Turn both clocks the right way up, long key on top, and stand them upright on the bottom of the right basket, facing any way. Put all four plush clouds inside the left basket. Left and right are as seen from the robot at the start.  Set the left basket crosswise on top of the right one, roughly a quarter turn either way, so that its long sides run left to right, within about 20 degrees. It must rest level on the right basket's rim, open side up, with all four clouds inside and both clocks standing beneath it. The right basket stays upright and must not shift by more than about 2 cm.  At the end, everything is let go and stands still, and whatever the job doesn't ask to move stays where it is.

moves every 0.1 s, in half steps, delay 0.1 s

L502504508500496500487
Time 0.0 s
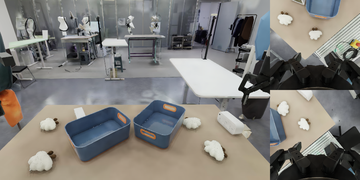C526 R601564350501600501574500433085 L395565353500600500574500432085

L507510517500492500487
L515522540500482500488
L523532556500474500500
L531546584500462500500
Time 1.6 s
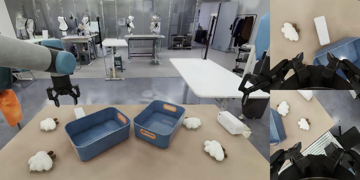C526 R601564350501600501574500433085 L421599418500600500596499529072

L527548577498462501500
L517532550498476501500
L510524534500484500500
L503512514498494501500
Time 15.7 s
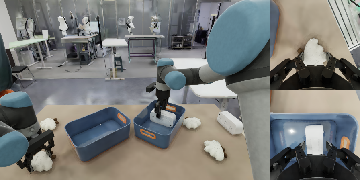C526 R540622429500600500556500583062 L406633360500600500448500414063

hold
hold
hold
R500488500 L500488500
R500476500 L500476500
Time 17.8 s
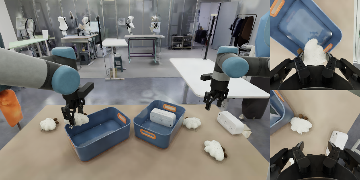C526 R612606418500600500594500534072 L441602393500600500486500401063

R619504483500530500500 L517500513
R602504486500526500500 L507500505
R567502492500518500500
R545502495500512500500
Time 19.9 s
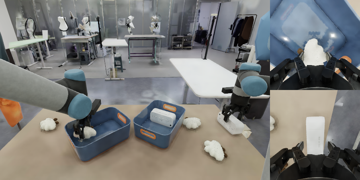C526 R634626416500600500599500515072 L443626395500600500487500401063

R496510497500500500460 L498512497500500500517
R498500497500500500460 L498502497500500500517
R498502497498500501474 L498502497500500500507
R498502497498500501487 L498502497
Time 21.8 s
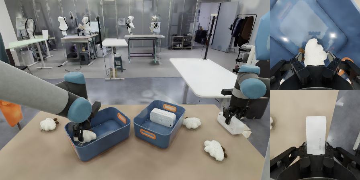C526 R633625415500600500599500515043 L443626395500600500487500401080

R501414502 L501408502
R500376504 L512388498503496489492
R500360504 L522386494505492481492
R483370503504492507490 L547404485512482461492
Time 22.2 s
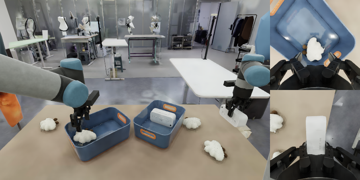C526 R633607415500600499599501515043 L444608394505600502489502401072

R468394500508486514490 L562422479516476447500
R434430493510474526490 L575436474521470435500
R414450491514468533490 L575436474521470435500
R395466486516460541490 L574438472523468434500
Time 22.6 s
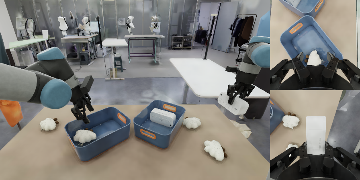C526 R623594413485599503595514529043 L457595390539590517510514402072

R393468485517460543490 L574438472523470434500
R389470482517458546490 L574438472522470433500
R389472482517458546490 L574438472520470434500
R388472481517458546490 L573442470520470434500
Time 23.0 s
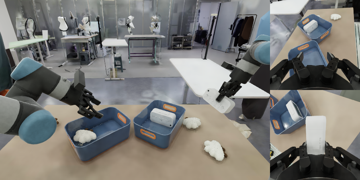C526 R600588410453588504573537557043 L472581384570558542539518410072

R388472481517458543490 L573444470521470435500
R388470481517458543490 L571444471521470435500
R388472481517458543490 L572444473519470436500
R388472481517458546490 L562452476517474445500
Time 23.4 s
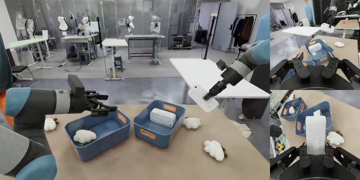C526 R582584406432573498548546575043 L484570379577524560559510420072

R386472482517458546490 L554462478515478453500
R387472483517458546490 L536476487510486469500
R389474482517458543490 L526486492507490480500
R390474484517458543490 L511496499502496492500
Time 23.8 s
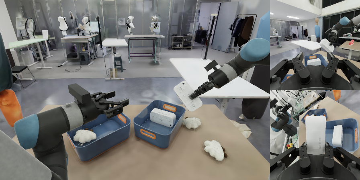C526 R561580402416552483512547587043 L491564376573501569569501427072

R389472482518458545490 L507502501
R390472484517458546490 L504504503
R391474481517458546490 L502504503
R391474481517456546490 L502504503
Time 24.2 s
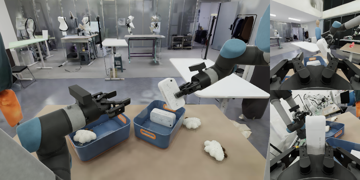C526 R541575398411529464476536590043 L492564375572500569569500428072

R391474481518458545490 L502504503
R393476482518458545490
R393478482516460544490
R408480483513464539490
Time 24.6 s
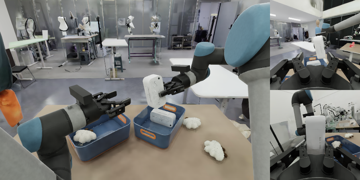C526 R521571394418509443445516582043 L492564376572500569569500428072

R420482485511470533490
R448488490509480520490
R465494495506486515490
R486498499503494505490
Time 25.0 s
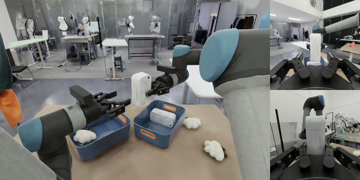C526 R510568392427500432432502573044 L492564376572500569569500428072

R493498499
hold
hold
hold
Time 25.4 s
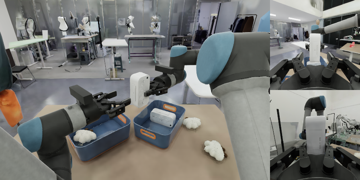C526 R509568392428500431431501572044 L492564376572500569569500428072

L507492508
L512484514501500502500
L535484538
L554488555
L561494560
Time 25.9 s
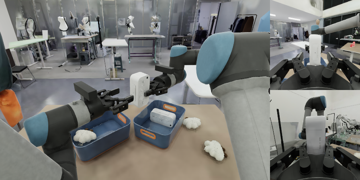C526 R509568392428500431431501572044 L498563382572500569569501428072

L553496548
L539498536
L529500527
L514500513501502502460
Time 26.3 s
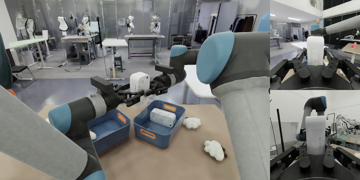C526 R509568392428500431431501572044 L506562390572500569569501428072

L504500503501502502460
L499500498500500500460
L499498498500500500476
L499498498500500500487
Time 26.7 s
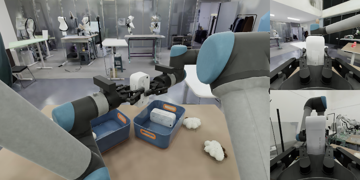C526 R509568392428500431431501572044 L507562390572501569569501428043

L499498498500500500487
L499498498500500500487
hold
R501500502500500500527
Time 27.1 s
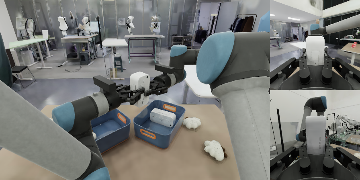C526 R509568392428500431431500572043 L507562390573501569569501427043

R502502503500500500527
R510502510500500500527
R519502517500500500518
R542504538498500501505
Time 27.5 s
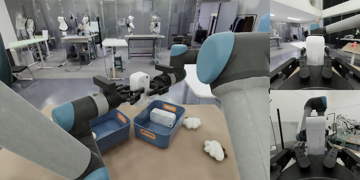C526 R511567394428500431431500572070 L506562390573501569569501427043

R559506556
R572514554493510492515 L504504503500502504490
R567520538491518484515 L506508503499506510490
R564530508483532470515 L514516508498516524490
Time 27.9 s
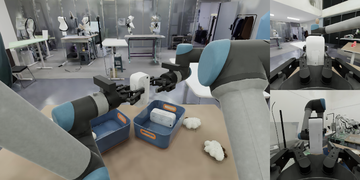C526 R521568401425502434434505575082 L507563390574503568568503426043

R561536491478542462500 L521522513496522534490
R564540475474550455500 L531532519496532550490
R565540477473552453500 L537538521496536558490
R566540474473554453500 L539540524495542565490
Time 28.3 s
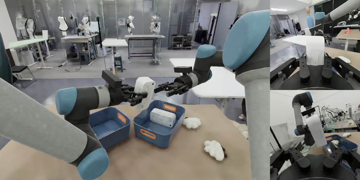C526 R534576398410518460467534588085 L513571393580532550546520413043

R568540473472554451500 L539540524495542565490
R569540472473554453500 L538540527495542565490
R569542472473552453500 L537542525495542565490
R568542473473554453500 L538542527494542567490
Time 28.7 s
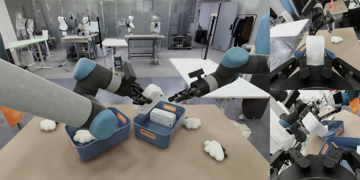C526 R545582393409539483505550586085 L519578397572563530514528405043

R569542472472554451500 L538544527494542567490
R569542472472554451500 L538544527494542567490
R570544470473552453500 L538548527494542567490
R570544470473554453500 L539548524494542567490
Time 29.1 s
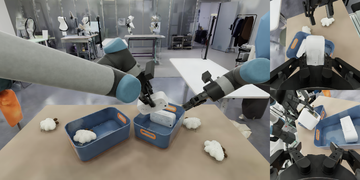C526 R557590388424564503549555568085 L526586401544589511477523405043

R570544470473554453500 L539548524493542566490
R570544470472554454500 L532542521495536556490
R572544469472552454500 L530538520495530549490
R571544467473552453500 L520528514497520531490
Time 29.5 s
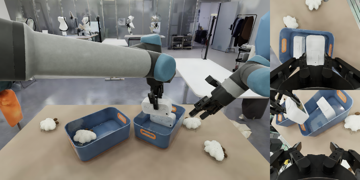C526 R570597383449585512582544537085 L531593405509600501450505414043

R570542465473552453500 L517520509498514522490
R568542466473552453500 L506512503500506509490
R566542467473552453500 L505508502
R557538470477544460500 L503506501
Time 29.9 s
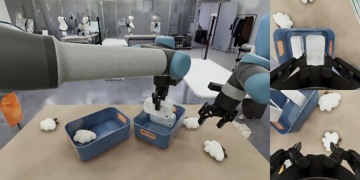C526 R583604377482598508598518501085 L533595406500600500444500417043

R547534473481538467500 L503504501
R531524482486526480500 L503504501
R520518486489518485500 L503504501
R508512493494506494500
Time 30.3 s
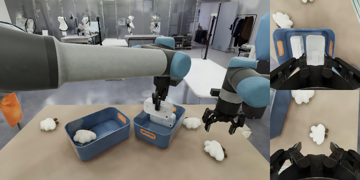C526 R590608374499600501598501481085 L533595406500600500444500417043

R503508496
R500506500
R499506498
R499506498
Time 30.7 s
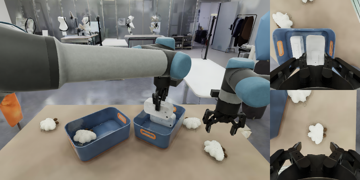C526 R590608373500600500598500481085 L533595406500600500444500417043

R499506498
R500504500
hold
hold
hold
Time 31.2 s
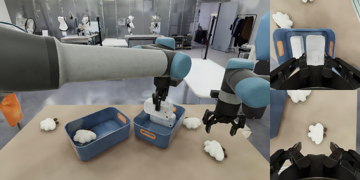C526 R590609373500600500598500481085 L533595406500600500444500417043

hold
R502506508 L500512500
R504512516 L500524500
R506536522 L500556500
R506556522 L500582500
R503580514 L497598499
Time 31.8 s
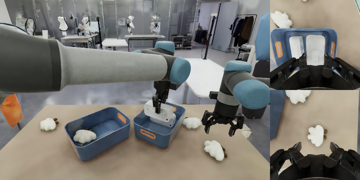C526 R591615377500600500598500481085 L533603406500600500444500417043

R501590506 L497594499
R500580500 L497576499
R499564498 L497560499
R499544498 L495542498
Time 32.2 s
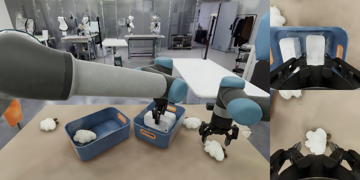C526 R591629377500600500598500481085 L534617406500600501444500417043

R499536498 L495536498
R500516500500500500470 L495520498498500501519
R499504498500500500470 L495510498498500501519
R500498500500500500471 L495504498498500501519
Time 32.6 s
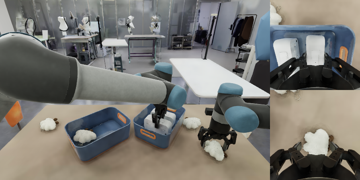C526 R591633377500600500598500481069 L534621406500600500444500417052

R500498500500500500486 L496504500500500500509
R500500500500500500492 L496504500
R500498500500500500492
R500498500500500500492
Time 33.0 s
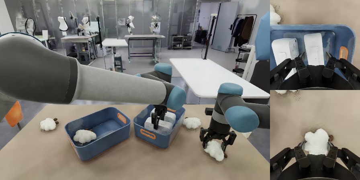C526 R591633377500600500598500481063 L533622406500600500444500417062

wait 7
R500488500 L500484500
R500474500 L500472500
R501440502 L497440499
R501412502 L496418500
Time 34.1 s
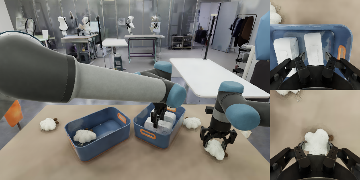C526 R591629377500600499598500481063 L533618406500600500444500417062

R499380503 L470414503500502500523
R498364501 L444430506500504500523
R479380507 L400462510500506500522
R459406512 L373484512500508500509
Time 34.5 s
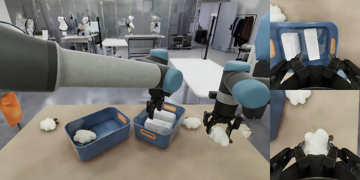C526 R590606377500600499598500481063 L524605407500600500443500418085

R414452523 L349500514500508500500
R383478529 L347500513500510500500
R354500534 L342502513500508500500
R348502535 L344504512500510500500
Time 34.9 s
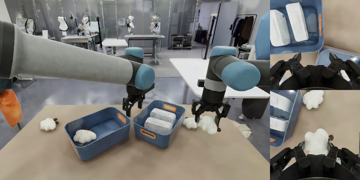C526 R571600382500600500598500481063 L495605409499600500438499422084

R343504538 L342504513500508500500
R343506538 L345504514502510499500
R343506538 L343504515502508499500
R343506538 L342504513500510500500
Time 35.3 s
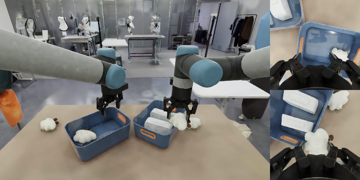C526 R543600389500600500598500481063 L466606412500600500434500425084

R343506538 L342504513500510500500
R343508538 L344504512500510500500
R343508536 L344504512500508500500
R343508536 L342504513500508500500
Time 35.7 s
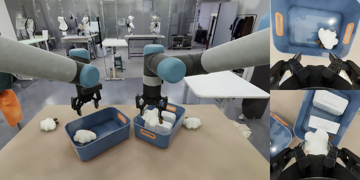C526 R514600396500600500598500481063 L437607414500600500429500429084

R343508536 L342504513500510500500
R346510536 L342506513500510500500
R366510532 L345506514500510500500
R386510525 L347506513500508500500
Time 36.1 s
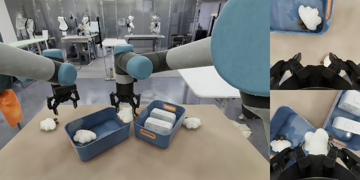C526 R484601403500600500598500481063 L404608417500600500425500434084

R423508518 L366504511500508500500
R447508512 L386506509500506500500
R477506504 L426506507
R489506501 L451506507
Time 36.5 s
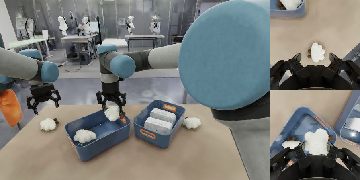C526 R475601405500600500598500481063 L386608418500600500423500437084

R499506498 L480504505
R500506500 L491504505
R500506500 L502502503
R500506500 L502502503
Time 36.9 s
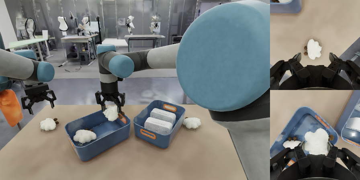C526 R475601405500600500598500481063 L384609418500600500423500437084

R500504500
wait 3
R500516500 L499506503500496500500
R500528500 L498510505500492500500
R500566500 L498534508500488500500
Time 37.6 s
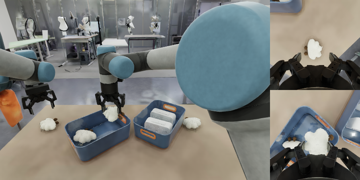C526 R475604405500600500598500481063 L384610419500600500424500435084

R500592500 L496554509500486500500
R500610500 L496582505500490500500
R502604499 L497594502
R501580497 L498586497
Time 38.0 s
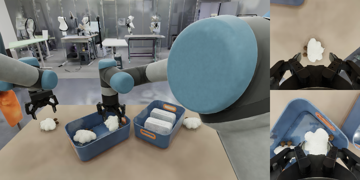C526 R475623406500600500598500481063 L383624420500600500428500431084

R501556497 L498570497
R502524499500500500516 L498548497
R502510499500500500516 L498538497
R501500497500500500516 L498520497500500500468
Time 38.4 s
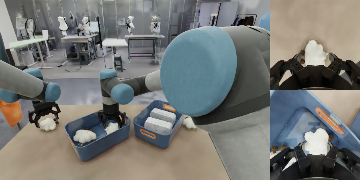C526 R475628406500600500598500481072 L383632421500600500428500431084

R502500499500500500507 L497508495500500500468
L498502497498500501469
L498502497498500501485
L498500497500500500493
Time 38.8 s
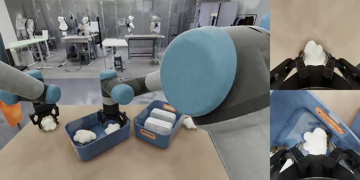C526 R475628405500600500598500481079 L383633420500600500428500431059

L498500497500500500493
L499500498500500500493
hold
hold
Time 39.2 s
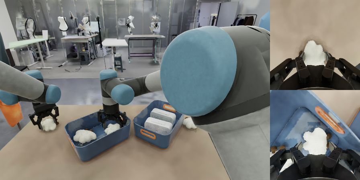C526 R475628405500600500598500481079 L383633420500600500428500431059

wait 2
R500486500 L500486500
R500472500 L500474500
R500438500 L500438500
R498412501 L499412503
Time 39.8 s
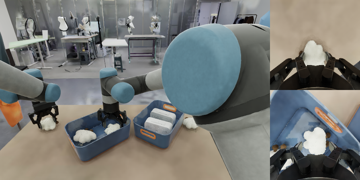C526 R475624405500600500598500481079 L383629420500600499428499431059

R512398505500504500506 L499376503
R527404508500508500506 L502360503
R565436514500520500506 L522374502502498499490
R593464519501526502500 L542400501502494499490
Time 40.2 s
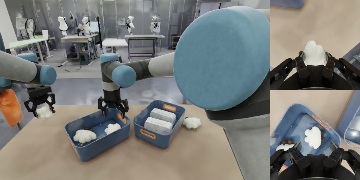C526 R480607406500600499597500476085 L384607420500600499428499431059

R623490523501536502500 L587446499502488499490
R634496526500538500500 L616470499502484499490
R641500526500540500500 L647492495500480500490
R643502525500540500500 L653496494500480500490
